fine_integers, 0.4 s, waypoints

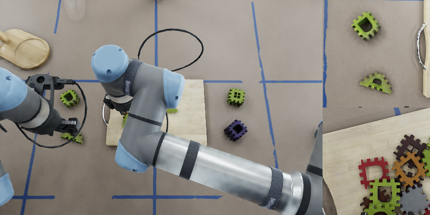R 452 67 65, -2 -5 -100, -27 -96 5, 62. L 380 262 116, 0 0 -100, -1 -100 0, 61. Camera 195 -17 815, 35 -1 -94, -1 -100 1
45199,6724,6526,30602,-4241,-218,6183,37976,26209,11578,31371,-171,73,6141

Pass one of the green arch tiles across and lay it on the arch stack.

46872,6162,3291,30428,-4218,-291,6145,37973,26228,11580,31371,-156,75,6149
